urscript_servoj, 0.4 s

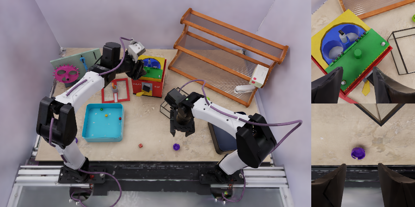R joints 42 88 60 -58 2 43, 174 -124 87, 7 2 -100, -1 -100 -2, 52. L joints -22 100 79 -8 28 15, 440 55 218, 54 -73 -43, -80 -60 1, 49. Camera -155 3 963, 48 -2 -88, 0 -100 2
servoj([0.7315, 1.5440, 1.0534, -1.0045, 0.0375, 0.7422]) # right
rq_move(108) # right
servoj([-0.3759, 1.7494, 1.3782, -0.1365, 0.4950, 0.2642]) # left
rq_move(117) # left

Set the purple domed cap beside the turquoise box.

servoj([0.7920, 1.6021, 1.0285, -0.9924, -0.0005, 0.7867]) # right
rq_move(105) # right
servoj([-0.3732, 1.7426, 1.3787, -0.1388, 0.4981, 0.2667]) # left
rq_move(118) # left
